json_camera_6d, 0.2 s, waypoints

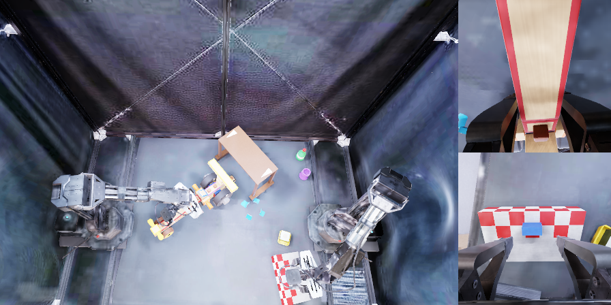R 248 463 1077, -38 44 81, -16 -90 41, 58. L -137 207 1197, 19 27 95, -62 -71 32, 31. Camera 1245, 3 -42 -91
{"right": {"position": [0.248, 0.463, 1.077], "rotation": [-0.909, -0.023, -0.416, -0.165, -0.898, 0.408], "gripper": 0.058}, "left": {"position": [-0.137, 0.207, 1.197], "rotation": [-0.761, 0.648, -0.033, -0.622, -0.713, 0.323], "gripper": 0.031}}

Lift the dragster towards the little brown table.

{"right": {"position": [0.248, 0.463, 1.077], "rotation": [-0.909, -0.023, -0.417, -0.165, -0.898, 0.408], "gripper": 0.058}, "left": {"position": [-0.140, 0.211, 1.207], "rotation": [-0.767, 0.641, -0.037, -0.618, -0.721, 0.315], "gripper": 0.017}}
